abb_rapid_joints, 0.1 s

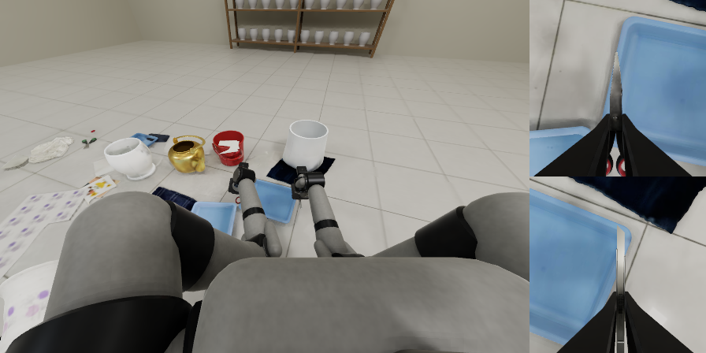R joints 7 -13 -6 -97 -14 67 1, 559 -102 113, 47 1 -88, 4 -100 0, 8. L joints 5 -28 13 -92 -64 54 -42, 588 163 112, 47 -7 -88, -14 -99 1, 12. Torso joints 18. Base. Camera 63 61 749, 69 0 -72, 0 -100 0
T_ROB_R: MoveAbsJ [6.7,-12.9,-5.7,-96.6,-14.2,67.4,0.6], vmax, fine, tool0;
T_ROB_R: g_MoveTo 7.7;
T_ROB_L: MoveAbsJ [4.8,-28.0,12.6,-92.5,-63.8,54.1,-41.5], vmax, fine, tool0;
T_ROB_L: g_MoveTo 12.3;
Set_torso [18.1];
Set_base [0.0,0.0,0.0];

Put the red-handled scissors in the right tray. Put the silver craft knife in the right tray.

T_ROB_R: g_MoveTo 4.0;
T_ROB_L: g_MoveTo 8.6;
Set_base [4.2,-7.9,0.0];
